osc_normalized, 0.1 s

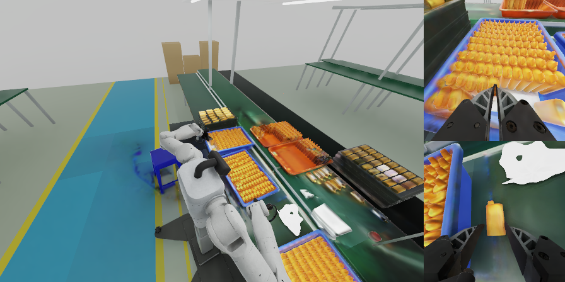R 352 -135 35, 49 14 -86, -16 -95 -25, 48. L 354 624 90, 71 -2 -71, -3 -100 0, 5. Camera -131 -337 1024, 34 67 -67, 89 -45 0

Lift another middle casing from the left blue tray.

[-0.001, 0.003, 0.003, 0.000, 0.000, 0.000, -0.34, 0.000, 0.000, 0.000, 0.000, 0.000, 0.000, 1.00]
